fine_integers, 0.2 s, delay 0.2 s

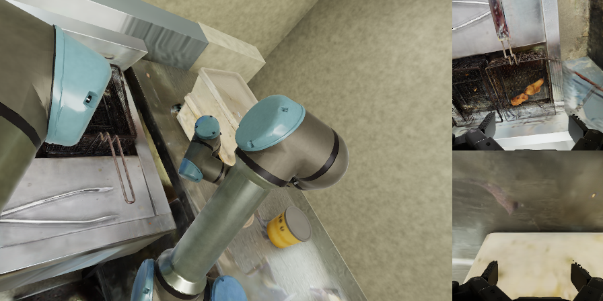R 537 -437 75, 27 -63 -73, 92 39 0, 88. L 380 311 418, 47 1 -88, -3 100 0, 88. Camera -49 207 776, 53 -61 -58, -23 -77 60
53698,-43721,7534,13555,20489,-5326,8760,37958,31059,41835,-376,26533,43,8760

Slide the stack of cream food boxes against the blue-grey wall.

54359,-50682,7577,11068,21601,-4367,8760,37958,31059,41835,-375,26533,43,8760
